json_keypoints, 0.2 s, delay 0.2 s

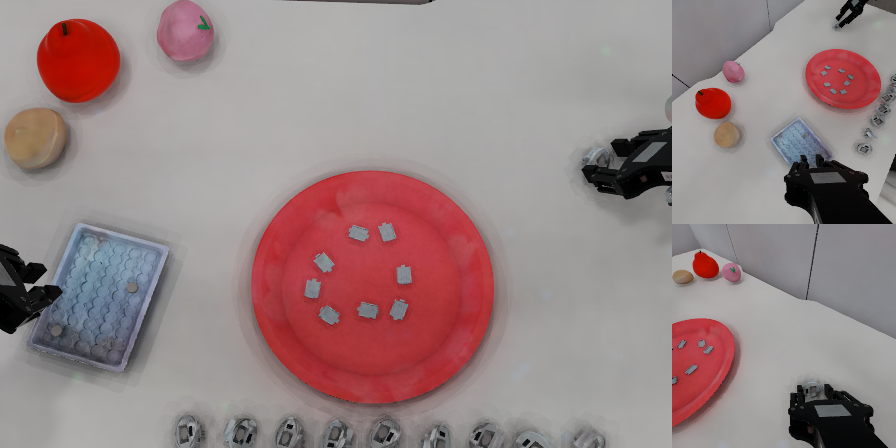R 477 -240 29, 41 40 -82, 68 -73 -2, 40. L 307 297 119, 24 -29 -93, -77 -64 0, 19. Camera 109 38 780, 36 1 -93, 2 -100 0
{"right": {"points": [427.9, -288.3, 127.4, 456.4, -218.5, 29.4, 497.3, -262.5, 28.3]}, "left": {"points": [278.0, 331.6, 230.4, 291.4, 284.4, 119.2, 321.8, 309.4, 119.2]}}

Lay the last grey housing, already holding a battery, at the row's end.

{"right": {"points": [431.1, -284.2, 120.3, 467.4, -222.0, 22.5, 493.1, -250.1, 21.5]}, "left": {"points": [277.7, 331.7, 230.5, 291.0, 284.4, 119.3, 321.7, 309.6, 119.3]}}
